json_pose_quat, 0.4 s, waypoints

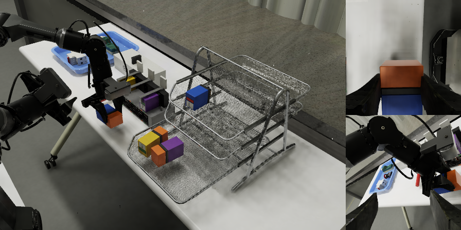R 238 -25 216, 81 53 -24, 27 -70 -66, 63. L 370 -14 61, 0 -28 -96, -100 -7 2, 46. Camera 4 -789 704, 49 63 -61, 79 -61 1
{"right": {"position": [0.238, -0.025, 0.216], "rotation": [0.380, -0.784, 0.064, -0.486], "gripper": 0.063}, "left": {"position": [0.370, -0.014, 0.061], "rotation": [0.103, 0.724, -0.675, 0.096], "gripper": 0.046}}

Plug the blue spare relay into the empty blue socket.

{"right": {"position": [0.240, -0.025, 0.205], "rotation": [0.365, -0.791, 0.062, -0.488], "gripper": 0.064}, "left": {"position": [0.373, -0.009, 0.111], "rotation": [0.143, 0.811, -0.543, 0.166], "gripper": 0.030}}
